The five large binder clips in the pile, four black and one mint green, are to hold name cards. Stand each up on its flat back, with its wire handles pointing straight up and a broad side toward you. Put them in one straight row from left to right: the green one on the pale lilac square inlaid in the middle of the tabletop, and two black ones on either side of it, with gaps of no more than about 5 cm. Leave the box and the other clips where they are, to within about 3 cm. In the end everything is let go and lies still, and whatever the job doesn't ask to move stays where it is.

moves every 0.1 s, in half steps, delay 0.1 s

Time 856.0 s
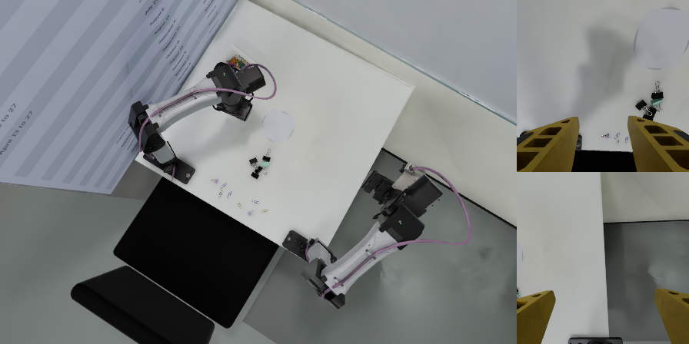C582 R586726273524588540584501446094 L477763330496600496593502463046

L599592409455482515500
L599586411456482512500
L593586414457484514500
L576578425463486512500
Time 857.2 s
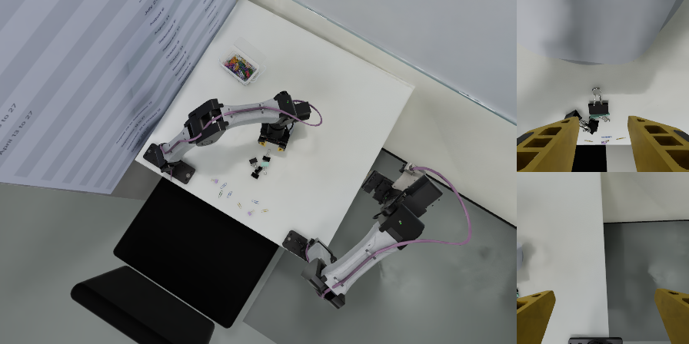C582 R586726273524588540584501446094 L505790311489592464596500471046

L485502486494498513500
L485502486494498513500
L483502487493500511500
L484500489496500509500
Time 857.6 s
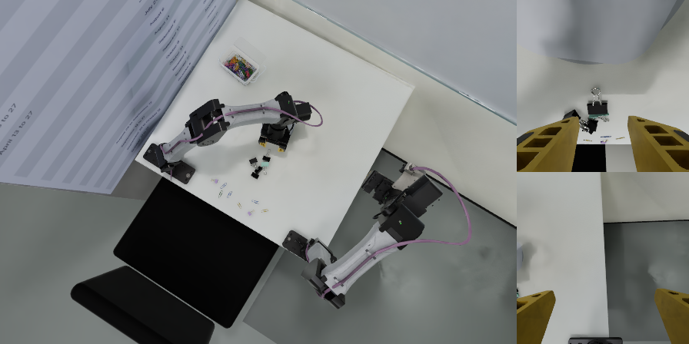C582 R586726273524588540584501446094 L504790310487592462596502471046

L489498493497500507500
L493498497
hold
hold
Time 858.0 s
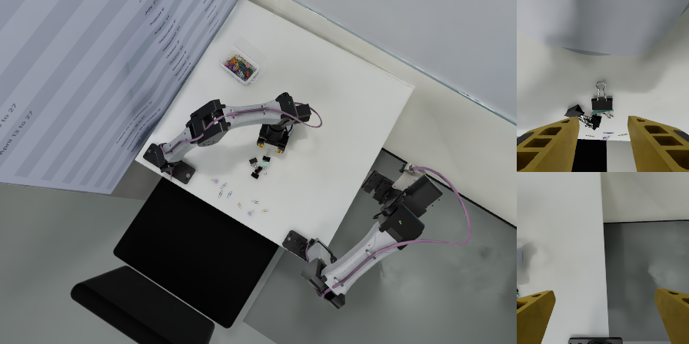C582 R586726273524588540584501446094 L503790309484591461596504471046

hold
hold
L505514492501498495500
L507526484502498492500
L503540477503498493500
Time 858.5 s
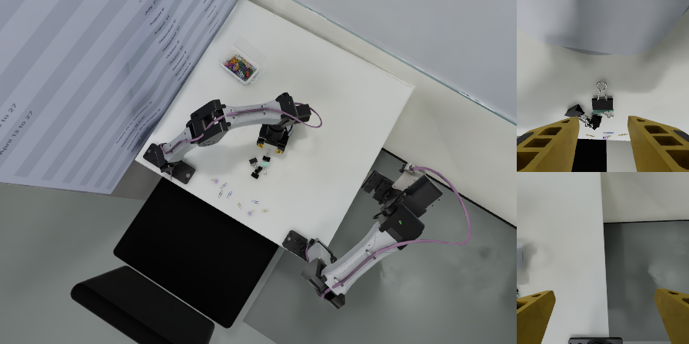C582 R586726273524588540584501446094 L502792308483590460596505472046

L502538476502500492500
L505528481504500491500
L504522486503498489500
L504514491502498492500
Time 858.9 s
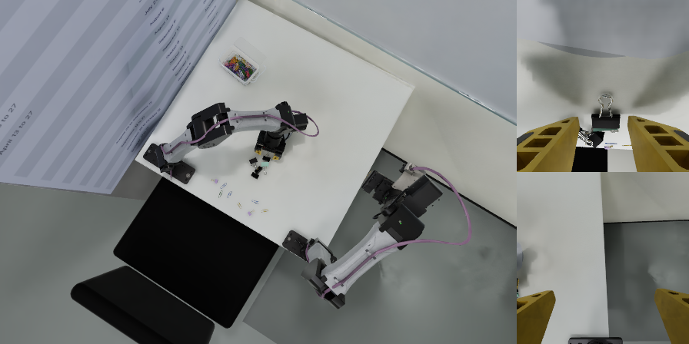C582 R586726273524588540584501446094 L500799304481590460595507471046

L502508492502500492500
L504502495503500493500
L503502498503500493500
L503502498503500493500
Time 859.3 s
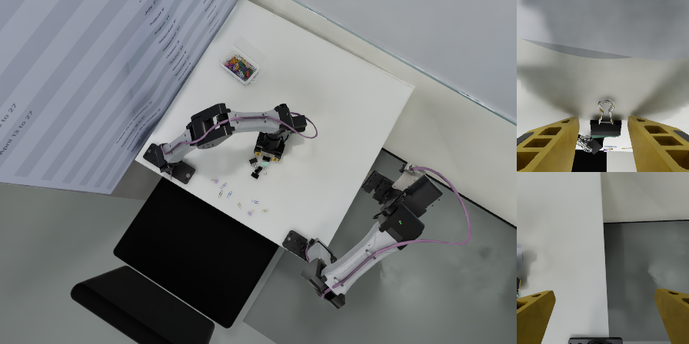C582 R586726273524588540584501446094 L500800303482590459596506472046

L503502498503502493500
L503502498503502493500
L503502498503502493500
L503502498504502495500
hold
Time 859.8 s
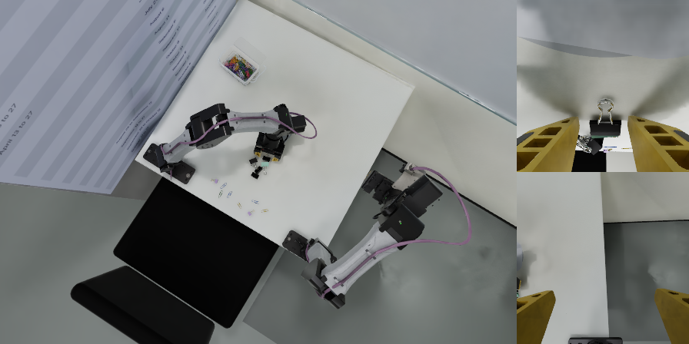C582 R586726273524588540584501446094 L500800303483590460596505472046

hold
L500500504
L500500504
L500500504
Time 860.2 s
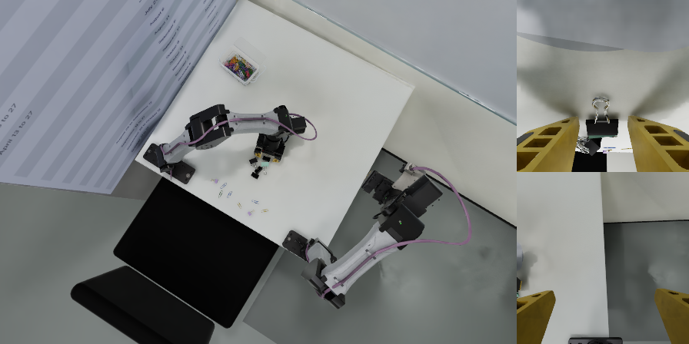C582 R586726273524588540584501446094 L501800302484590460596504471046

L500500504
L500500504502500499478
L499500503502500499478
L498500504500500500487
L498500504
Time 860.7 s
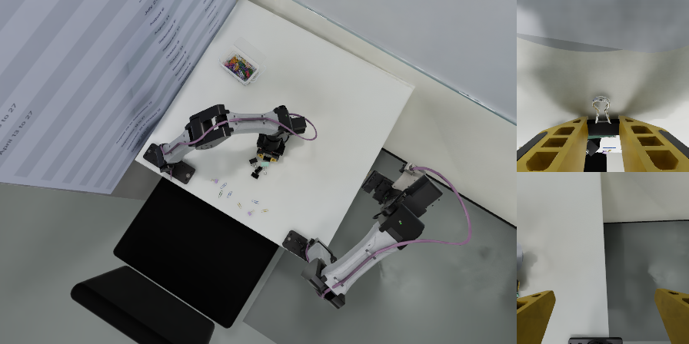C582 R586726273524588540584501446094 L501800302485590460596503471028

L499484517518498499500
L501466530535498496500
L512440567572504480506
L524416595598508465500
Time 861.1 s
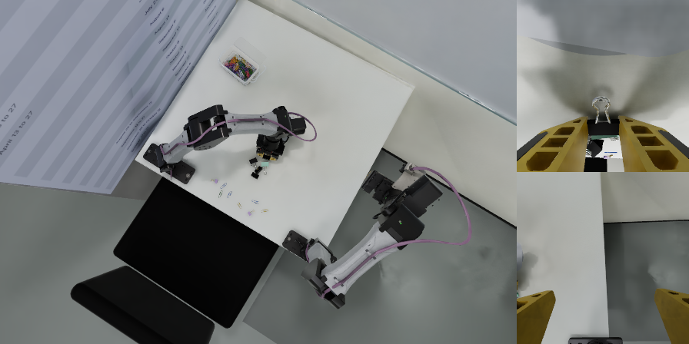C582 R586726273524588540584501446094 L500799305486595473596506471028

L534404620618514448500
L542404638627514439500
L539420640626514437500
L538428635623514436500
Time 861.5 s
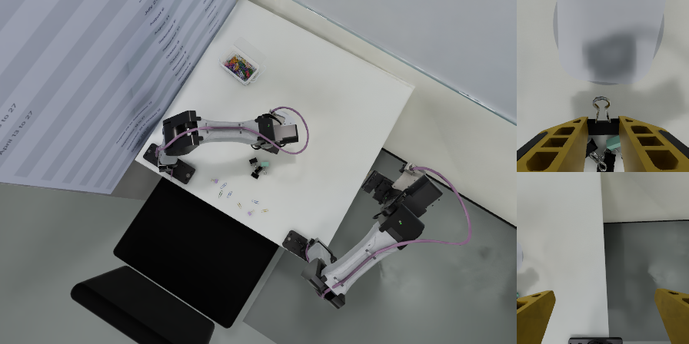C582 R586726273524588540584501446094 L501789321510595529593501464028

L534436617609514440500
L536434600597514440500
L541430585584512441500
L541428573574510444500
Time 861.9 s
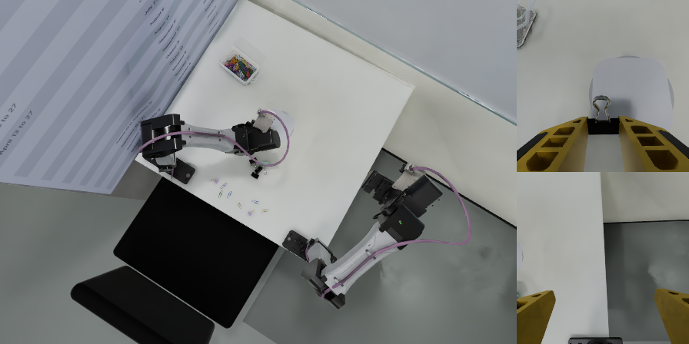C582 R586726273524588540584501446094 L498791335531569565590502456028

L539430565564508448500
L532432562558508449500
L527466561545504459500
L521504555535502470500
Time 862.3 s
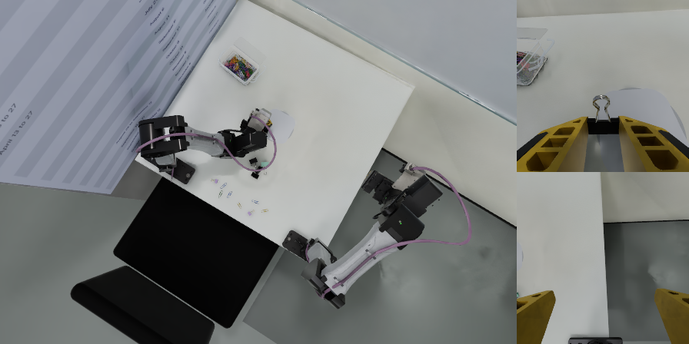C582 R586726273524588540584501446094 L499790343544545578587499451028

L520524542522500482500
L517530529512500488500
L518514519507500489500
L515512514506500490500
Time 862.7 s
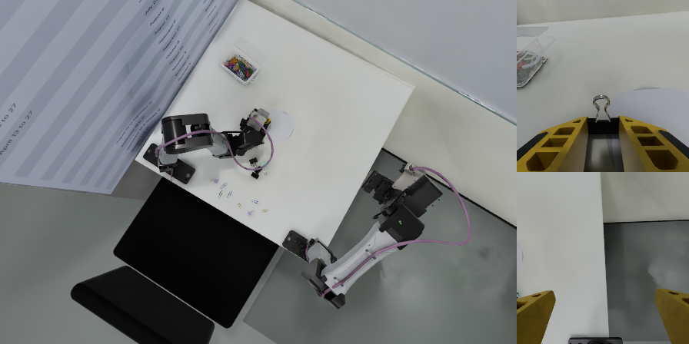C582 R586726273524588540584501446094 L498799348544540580587501451028

L513508511505500492500
L511506510504500495500
L511498510504500495500
L511496510
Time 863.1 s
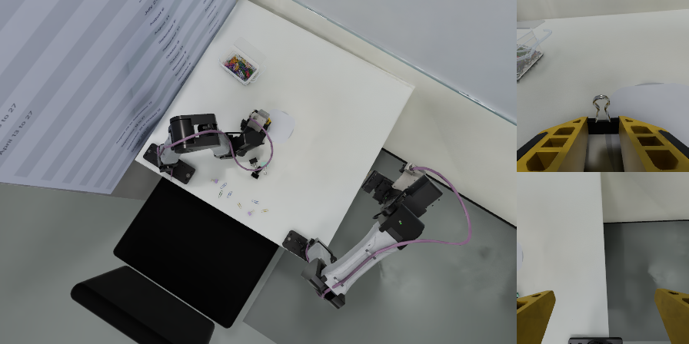C582 R586726273524588540584501446094 L499801348545539580587501451028

L508496509
L508494509
L508494509
L508494509
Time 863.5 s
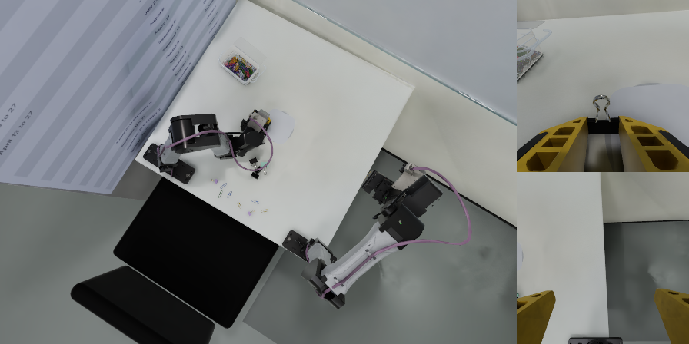C582 R586726273524588540584501446094 L499801348545539580587501451028

L508494509
L509494507
L509496504
L507496500
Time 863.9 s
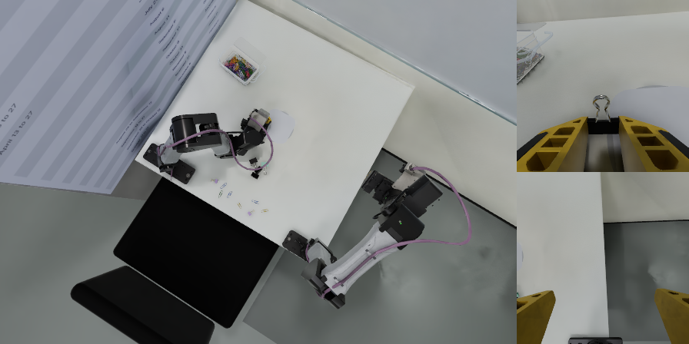C582 R586726273524588540584501446094 L499801349545538581587501451028

L504496500
hold
hold
hold
L502498499499502498523
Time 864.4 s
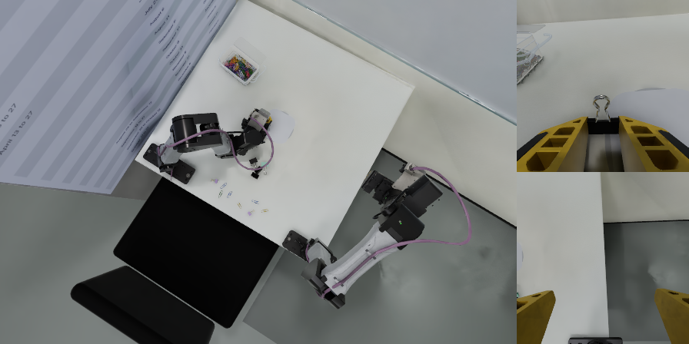C582 R586726273524588540584501446094 L500801349545537581587501451028

L502498499499502498523
L496500498498500501514
L491502493
L485500479495502508500
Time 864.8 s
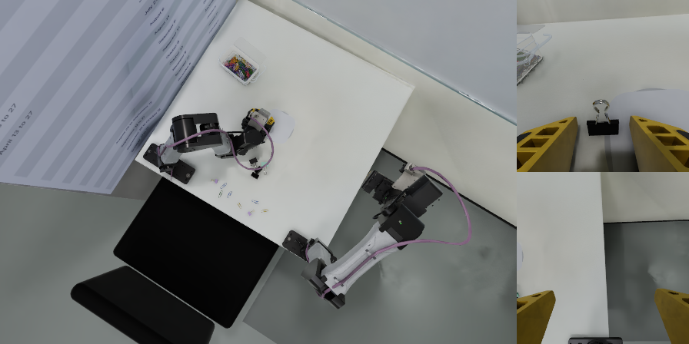C582 R586726273524588540584501446094 L500801349545537581587501451049

L479498464494506513500
L470498425479534527500
L465498393467560538500
L458502374453592551500
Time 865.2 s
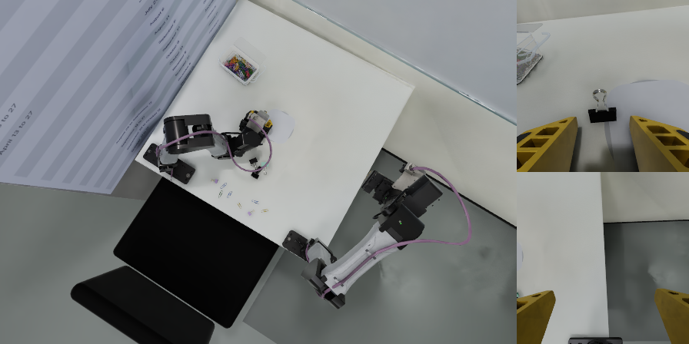C582 R586726273524588540584501446094 L497798342551545573581503442049

L455514366446614562500
L445522372448624573500
L433528379455626580500
L438516383466626580500
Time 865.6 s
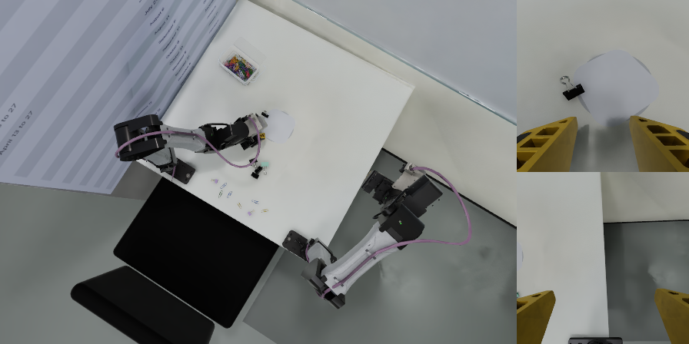C582 R586726273524588540584501446094 L492792330564570533543504410049

L438504388474626578500
L436502396487624580500
L433508407497620581500
L431516415510618583495
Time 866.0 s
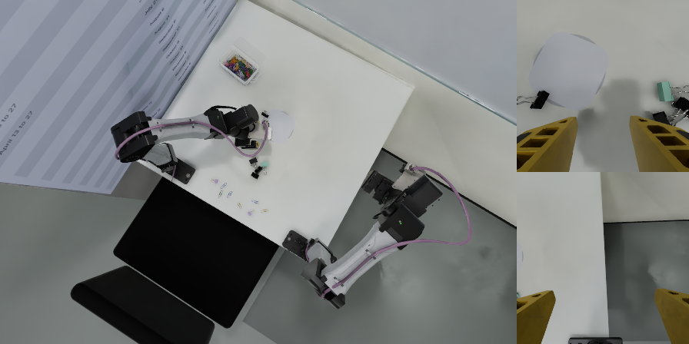C582 R586726273524588540584501446094 L490787321546589500487507401049

L432514417517620580495
L442510423529618573500
L450506435539612565500
L455506443541598553500
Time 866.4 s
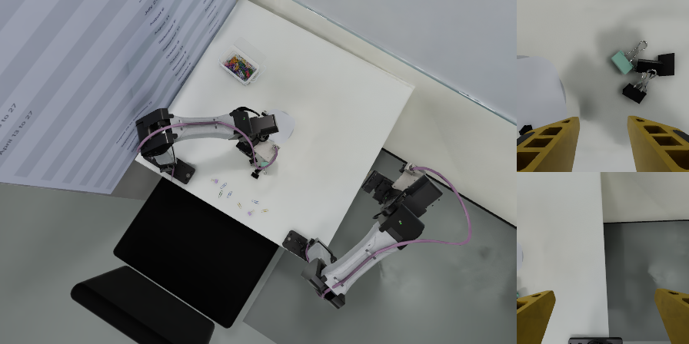C582 R586726273524588540584501446094 L490787311516599496433508427045

L459506450540584544500
L462506467529558534500
L468504477520538525500
L472502489511520519500
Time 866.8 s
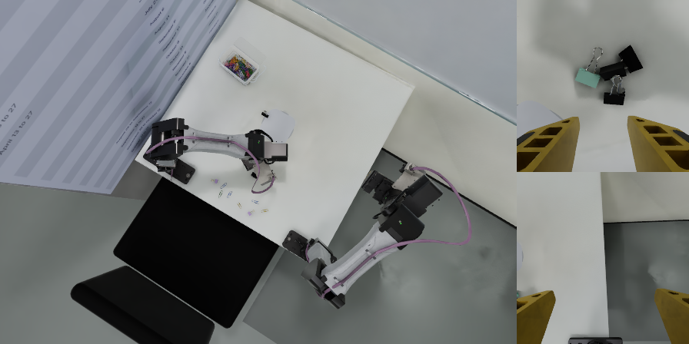C582 R586726273524588540584501446094 L489787304504599509410508457045

L473500493506512515500
L474500495504506514500
L474502492501504513500
L474502492501504513500
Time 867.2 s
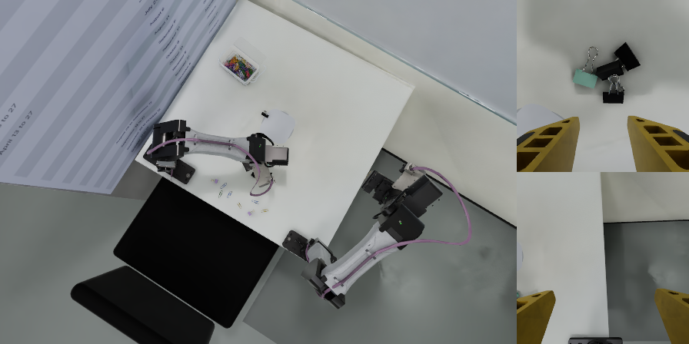C582 R586726273524588540584501446094 L489787305504599512409508460045

L474502492501504513500
L474502492501504513500
L477502493500502512500
L482500497501500509500
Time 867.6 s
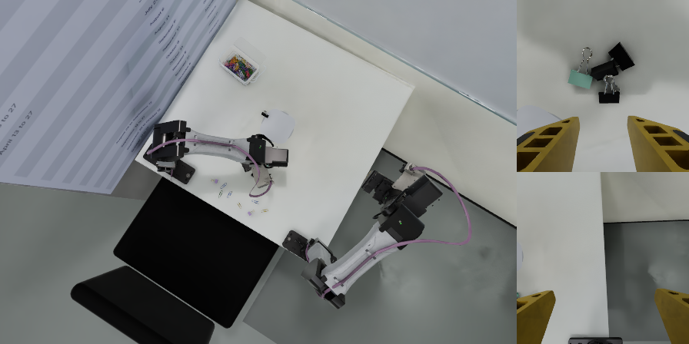C582 R586726273524588540584501446094 L487787304500599512408505461045

L490500499
L496498500
L500500500
hold
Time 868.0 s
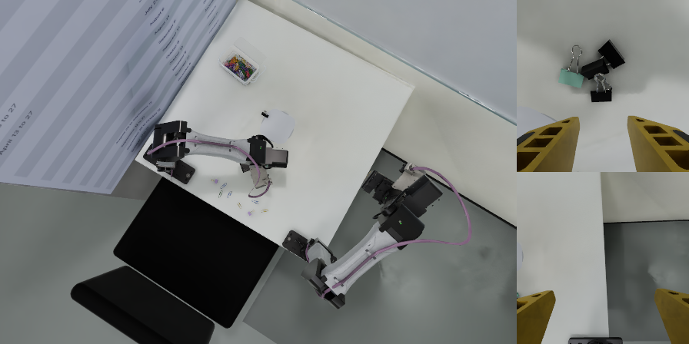C582 R586726273524588540584501446094 L486787304498599512408503461045

hold
L510518501500500496500
L517534506500500493500
L516550507501498495500
L508560509
L501556509
